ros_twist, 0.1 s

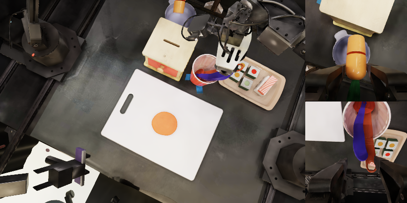R 139 -107 193, -10 -18 -98, 99 2 -10, 45. L 331 111 148, -22 -7 -97, -34 94 1, 36. Camera -137 -9 707, 18 8 -98, 43 -90 0

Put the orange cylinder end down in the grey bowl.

right_twist: {linear: {x: -0.003, y: 0.002, z: -0.011}, angular: {x: 0.00, y: 0.00, z: 0.00}}
right_gripper: {position: 0.044}
left_twist: {linear: {x: 0.004, y: -0.004, z: -0.105}, angular: {x: -0.03, y: 0.05, z: 0.02}}
left_gripper: {position: 0.000}
